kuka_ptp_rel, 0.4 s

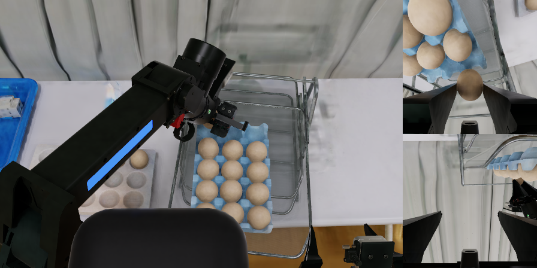R joints 2 4 1 0 1 2, 250 -247 243, 99 2 -12, -2 100 1, 86. L joints -33 131 126 -47 -4 -1, 501 -54 223, 48 -28 -83, 50 87 0, 40. Camera -7 -5 856, 59 -4 -80, -3 -100 3

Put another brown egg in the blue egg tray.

L: PTP_REL {A1 0.11, A2 -0.31, A3 -2.26, A4 2.04, A5 0.08, A6 0.09}
L: GRIP(32.6)
